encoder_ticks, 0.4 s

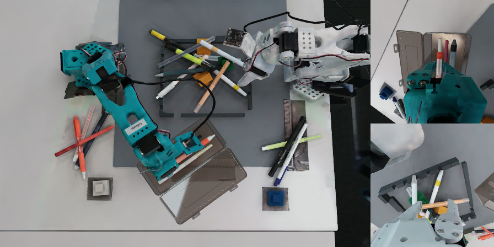R joints -1 -60 55 74 70, -15 -91 80, -1 35 -94, -95 30 12, 37. L joints 60 30 -33 79 5, -236 53 76, -21 -12 -97, 75 62 -24, 8. Camera -255 -14 863, 15 5 -99, 6 -100 -4
2042,1369,2677,2895,2846,37,2731,2387,1668,2946,2102,8

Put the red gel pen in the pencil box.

2144,1321,2752,2809,2916,24,2740,2443,1769,2806,2126,21
